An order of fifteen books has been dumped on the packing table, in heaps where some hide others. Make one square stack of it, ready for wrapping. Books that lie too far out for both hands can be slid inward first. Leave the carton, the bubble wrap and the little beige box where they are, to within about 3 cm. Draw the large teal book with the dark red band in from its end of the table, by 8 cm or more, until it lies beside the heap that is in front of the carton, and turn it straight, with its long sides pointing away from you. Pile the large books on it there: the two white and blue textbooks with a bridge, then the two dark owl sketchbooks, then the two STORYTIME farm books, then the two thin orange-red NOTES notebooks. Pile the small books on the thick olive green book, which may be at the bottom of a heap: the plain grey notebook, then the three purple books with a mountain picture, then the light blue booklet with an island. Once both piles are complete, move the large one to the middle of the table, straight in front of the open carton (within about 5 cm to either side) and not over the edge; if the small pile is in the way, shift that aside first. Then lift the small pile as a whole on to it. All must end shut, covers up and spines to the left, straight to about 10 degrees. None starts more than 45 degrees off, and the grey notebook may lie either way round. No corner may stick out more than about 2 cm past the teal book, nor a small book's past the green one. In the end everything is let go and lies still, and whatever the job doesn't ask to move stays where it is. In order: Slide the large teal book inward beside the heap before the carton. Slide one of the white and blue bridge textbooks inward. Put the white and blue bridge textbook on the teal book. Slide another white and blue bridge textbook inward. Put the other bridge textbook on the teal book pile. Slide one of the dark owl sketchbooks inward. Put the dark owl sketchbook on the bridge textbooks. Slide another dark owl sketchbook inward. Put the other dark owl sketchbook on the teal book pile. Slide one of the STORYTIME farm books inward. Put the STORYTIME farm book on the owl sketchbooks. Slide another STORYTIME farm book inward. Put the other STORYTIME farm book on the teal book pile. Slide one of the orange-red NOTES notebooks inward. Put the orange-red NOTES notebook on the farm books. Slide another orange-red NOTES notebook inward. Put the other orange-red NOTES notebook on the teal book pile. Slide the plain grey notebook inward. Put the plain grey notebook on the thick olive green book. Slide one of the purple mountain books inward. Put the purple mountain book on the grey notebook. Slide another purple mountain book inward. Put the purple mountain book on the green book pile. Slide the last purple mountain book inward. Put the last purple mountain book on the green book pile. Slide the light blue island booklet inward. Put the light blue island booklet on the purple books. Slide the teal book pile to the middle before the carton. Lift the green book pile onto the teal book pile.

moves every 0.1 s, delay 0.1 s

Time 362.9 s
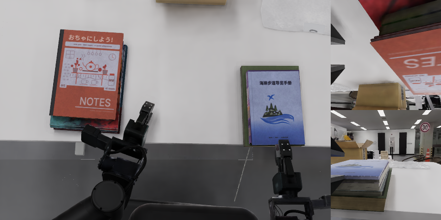C577 R581768289499517598501598483029e605697183 L491775314530549581516413547031e424712215

hold
hold
hold
hold
L491481502492498501528
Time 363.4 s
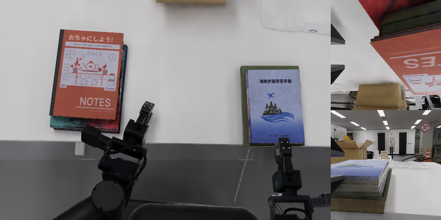C577 R581768290499517598501598483029e605697183 L491775314530549581516413547031e423711215

L482462505485497502528
L468456513486496502519
L459464516486496502505
L459475517488496502500
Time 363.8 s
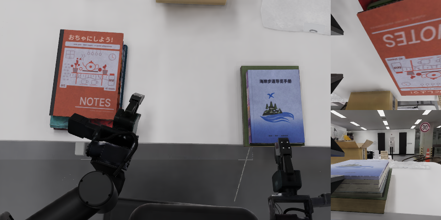C577 R581768290499517598500598483029e605697183 L482765315525568569517427566059e416708218

L462482517490497502500
L465487513490497501500
L464488514491497502500e488491509
L464491514490497502500e491492510
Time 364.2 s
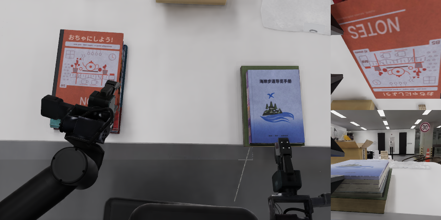C577 R581768290499517598500598483029e605697183 L467759320520580557516440579060e408703225

L463493514490497501500
L462494514490497502500
L461496514490497503500
L463497514490497502500
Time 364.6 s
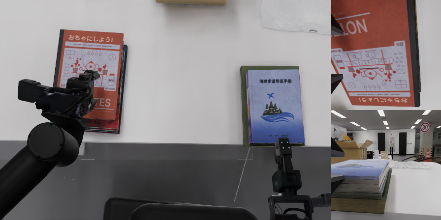C577 R581768290499517598500598483029e605697183 L453758325516589542514455588060e404699230

L463499513490497502500
L462500514490497502500
L462501513490497502500
L462503513490496502500
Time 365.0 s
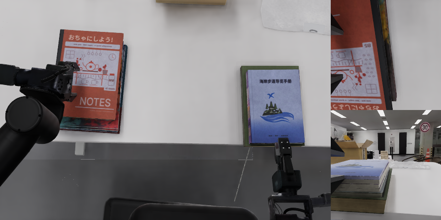C577 R581768290499517598500598483029e605697183 L439759329512595527512471595060e402695238

L464505512490496502500
L468506511490497502500
L479503508494499502500
L485505506496499501500
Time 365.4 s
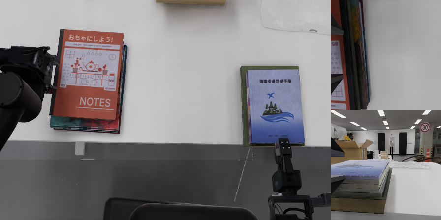C577 R581768290499517598500598483029e605697183 L426762333508599514508486599060e402692245

L487509503494499500500
L487509502494498501500e500492514
L490506503496499501500e498491512
L489504503497500501500
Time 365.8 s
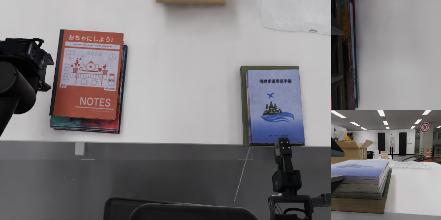C577 R581768290499517598500598483029e605697183 L422765334507600506506493600060e403691250

L492503503
L494504502498499500500
L495505501497499500500
L495504501
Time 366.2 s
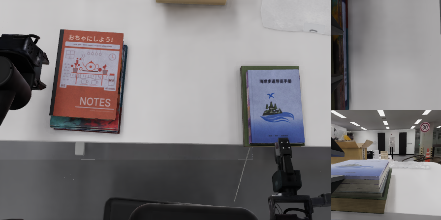C577 R581768290499517598500598483029e605697183 L417767335506600502506497600060e403689253

L495503501498500500500e498492508
L497502501e497493506
L496499502
hold
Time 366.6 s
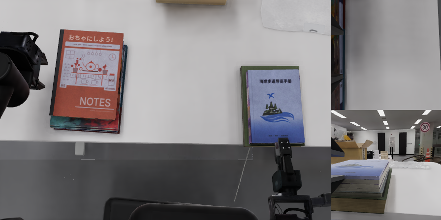C577 R581768290499517598500598483029e605697183 L416768335506600500505500600060e404688255

hold
hold
L500515500
L501528500
L503525498
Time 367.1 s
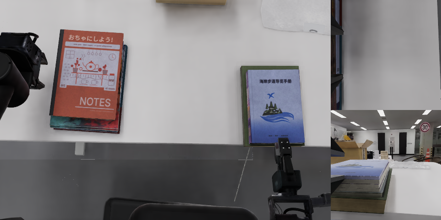C577 R581768290499517598500598483029e605697183 L416772336505600501505499600060e405689256

L502521500
L501520501
L503519499
L502514500
